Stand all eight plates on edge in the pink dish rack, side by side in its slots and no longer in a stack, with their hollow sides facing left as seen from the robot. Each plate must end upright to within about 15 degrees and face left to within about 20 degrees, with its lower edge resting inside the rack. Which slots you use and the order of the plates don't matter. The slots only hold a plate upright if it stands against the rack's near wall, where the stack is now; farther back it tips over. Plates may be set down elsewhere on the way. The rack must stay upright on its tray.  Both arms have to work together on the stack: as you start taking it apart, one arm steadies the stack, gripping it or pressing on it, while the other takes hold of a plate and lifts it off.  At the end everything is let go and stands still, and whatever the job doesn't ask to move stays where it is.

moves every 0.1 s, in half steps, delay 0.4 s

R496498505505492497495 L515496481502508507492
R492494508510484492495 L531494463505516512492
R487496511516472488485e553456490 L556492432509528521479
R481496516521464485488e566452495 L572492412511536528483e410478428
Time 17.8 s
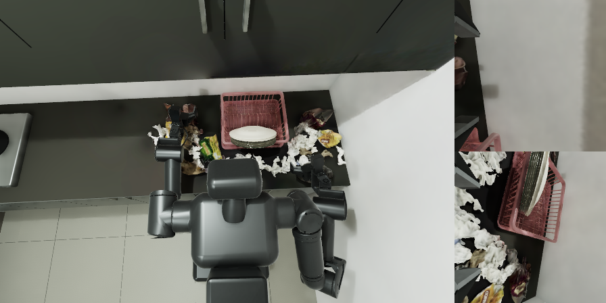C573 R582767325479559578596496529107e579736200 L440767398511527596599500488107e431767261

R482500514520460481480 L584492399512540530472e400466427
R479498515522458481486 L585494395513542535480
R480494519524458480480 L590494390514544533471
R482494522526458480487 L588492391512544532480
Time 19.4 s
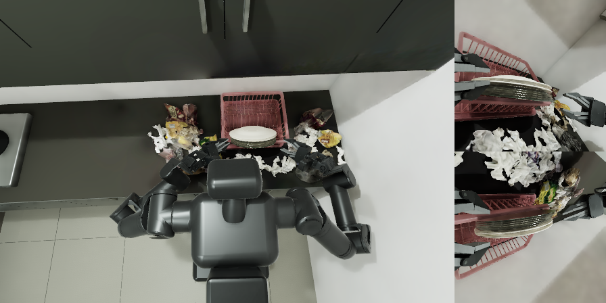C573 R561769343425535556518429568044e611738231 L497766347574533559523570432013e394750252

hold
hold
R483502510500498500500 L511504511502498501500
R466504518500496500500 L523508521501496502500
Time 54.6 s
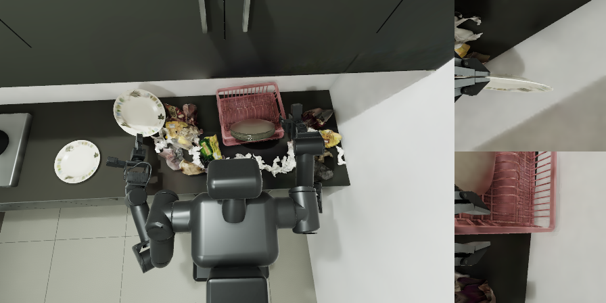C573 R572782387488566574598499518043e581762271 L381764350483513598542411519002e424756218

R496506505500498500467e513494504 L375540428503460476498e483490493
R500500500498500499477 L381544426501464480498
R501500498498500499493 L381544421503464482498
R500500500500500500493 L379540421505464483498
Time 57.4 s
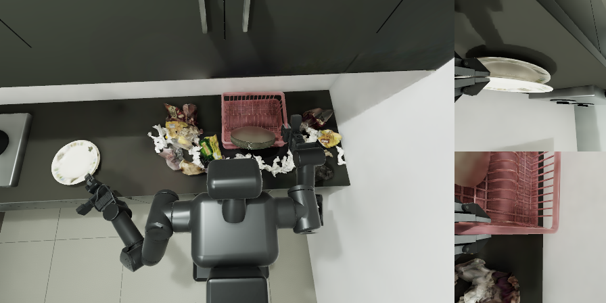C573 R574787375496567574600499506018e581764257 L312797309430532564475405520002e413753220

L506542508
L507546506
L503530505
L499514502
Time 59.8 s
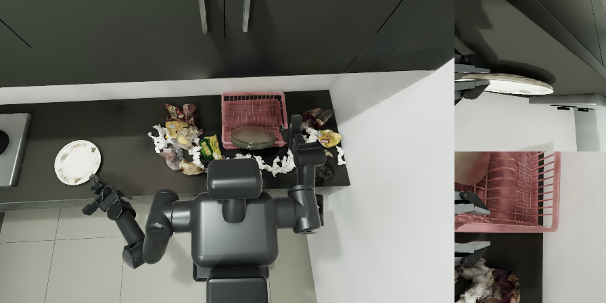C573 R575787375497567574600498506043e582763257 L316804307431532564474405519012e414753220

R502450463507492496500 L605428587497538520500
R500450461510488494500 L604428589497538520500
R502462461513482489500 L607430585496538522500
R499472465516478488500 L609430586497540524500
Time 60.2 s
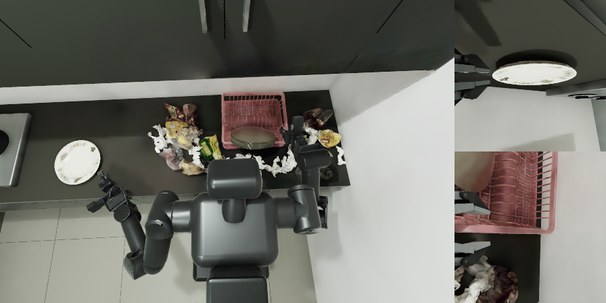C573 R575779369495566575600497509043e586761253 L334793317441528576489404527012e417749212

R498488462514476485500e572436418 L615434581499542527500e463478500
R497492464514474485500e565430422 L618436576502544532500
R497496464512474485500 L620442568503544536500
R497496464514474487500 L618448561504544536500
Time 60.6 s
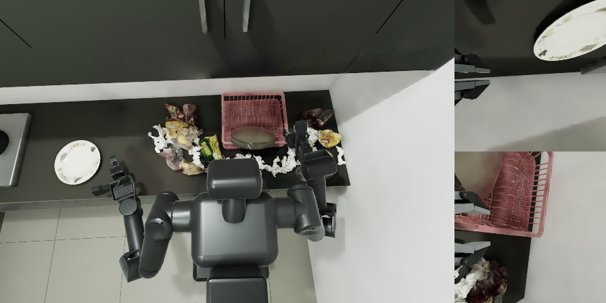C573 R574769363489557581597490520043e594756243 L355780334459523588511405530012e413746210

R495496465514474487500 L616452553506544537500
R499502466514476485500 L611456547506544539500
R496502470514476487496 L609460542508542539500
R496506470514476487500 L608460538510542540500e471498529
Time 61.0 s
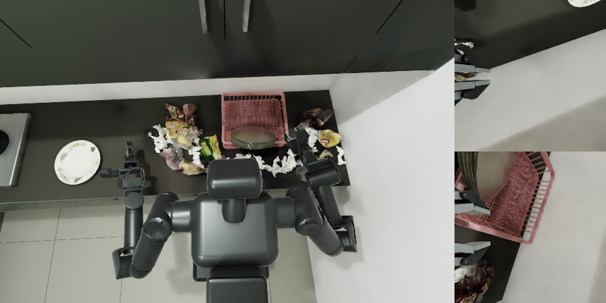C573 R573765357478547585591477536043e604744229 L378770347482516597542412522012e406743212

R493508471514476485500 L609462534510542540500e473500532
R491512471514476487500 L605460533512540541500
R488514474514474487500 L609464528514538541500
R490516476516474488500 L612470523514538541500
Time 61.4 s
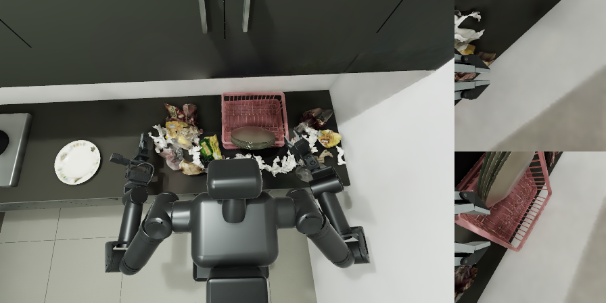C573 R572763352467539586580463547041e607735220 L399764355508511599569428503012e398740216

R487516478516476488495 L614476515516536542500
R486518475514476487495 L613476510517536542500
R484514477516474488495 L615482503519534543500
R485514477516474488500 L615486496521532543500e489508540
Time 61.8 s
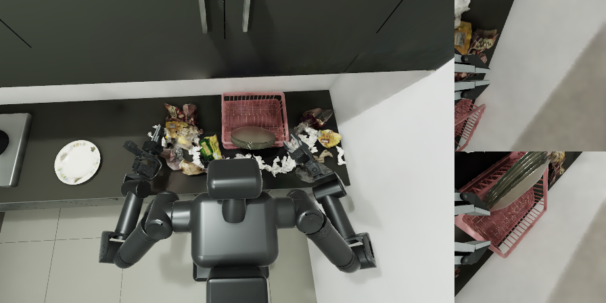C573 R569764347455532583566449555040e609730218 L419759361530510595585452478012e392740224

R484516481516476488500 L616494486524528542500e499514533
R481516485516476486500 L615496482526528540500
R475518493516478488500 L615502474528526541500
R468522502515478490500 L614504471530524541500
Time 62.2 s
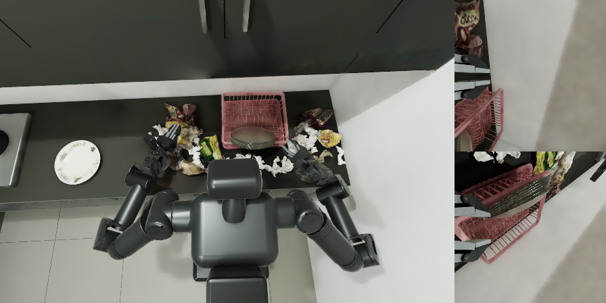C573 R565766342443526578551437559035e611729220 L441757362547512588588485455012e388739232

R469522506512482493500 L615506465529524539500
R473518509510486494500 L615508467529524539500
R484508506505492497500 L609512466530524541500
R495502505 L605516467530524541500
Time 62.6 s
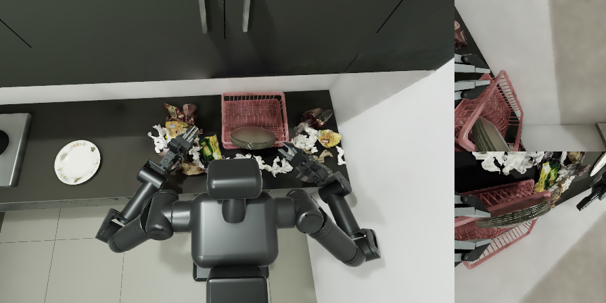C573 R560770340433523570535426558035e613731225 L462759357557512581578523442012e388742238

L594524468529524539500
L586530468527524537500
L563530474521518529500
L547524480515514521500
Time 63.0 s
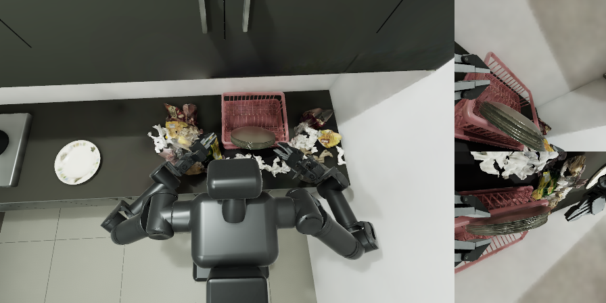C573 R557772341429522567529423557035e614733230 L483764351565515575556557440012e390745245

L524512490508506510500
L509502496
hold
hold
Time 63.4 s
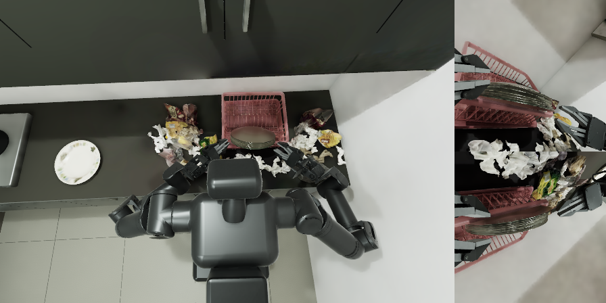C573 R557772341429522567529423557035e614733230 L496770345570518569534577445012e393749250

hold
hold
R490508506506506500500 L512504518504508501500
R478518513511510499500 L523514535508512502500
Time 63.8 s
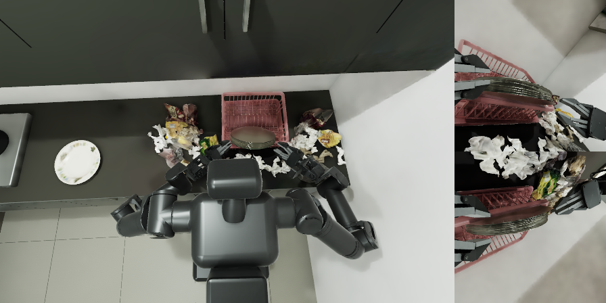C573 R557772341429522567529423557035e614734230 L497770345571518568533577446012e394750252

R469516521506508500500 L522514541506506502500
R467506528 L524508532
R477498525 L517502515
R484498514 L507500506
R492500508
R493502504
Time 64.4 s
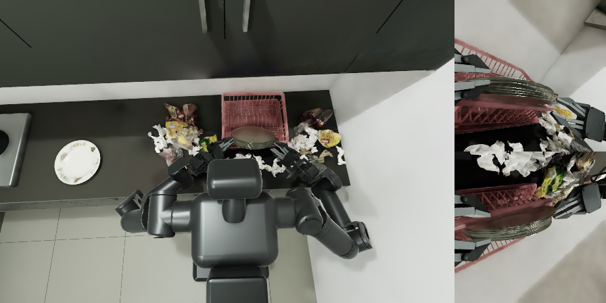C573 R552776345433520571531420552035e611738230 L502772351574517565529579447012e397752257

R489500503
R484496500
R480492499
R480492499
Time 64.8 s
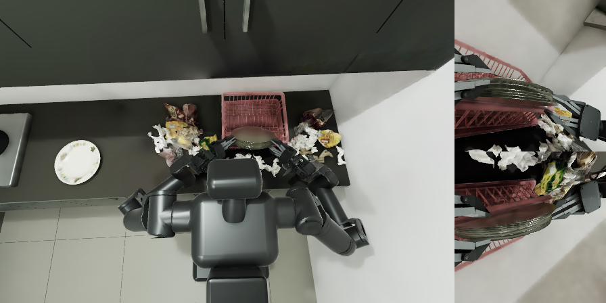C573 R550775347432520571531420552035e610740232 L503772352574516565529579447012e398753258

R482492497
R480492497
R482492499
R482492499
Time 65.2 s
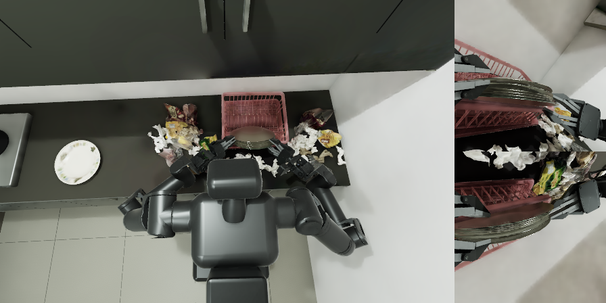C573 R547775347433520571531420552035e609741232 L503772352574517565529579447012e398753258

R486494498 L500500500500500500488
R492496498 L500500500500500500488
L500500500500500500495
hold
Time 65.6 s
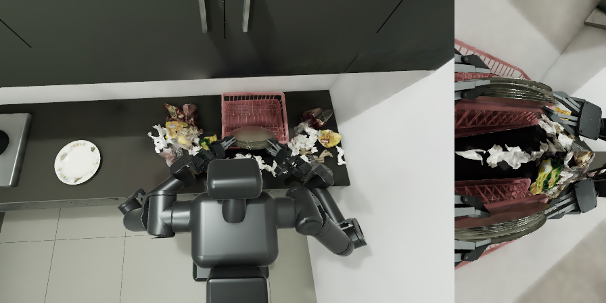C573 R544773347433520571531420552035e608741232 L503772352574517565529579447012e398753258

hold
hold
hold
hold
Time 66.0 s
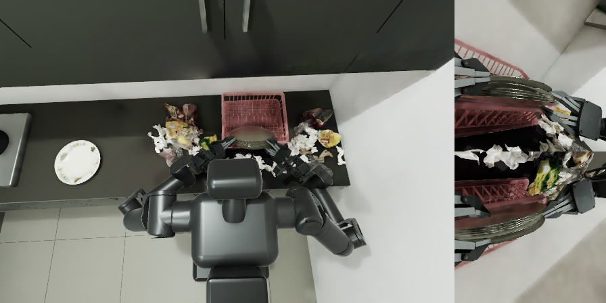C573 R543773346432520571531420552034e608741232 L503772352574517565529579447003e398753258

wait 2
L498476506
L499452512
L482412526491496487498
L470386535484494477498
R511502497 L451374543477490469498
R519500493 L441378542471486463498
R530506490500498500500 L423402537470482459498
R535508487 L416428527472480457498
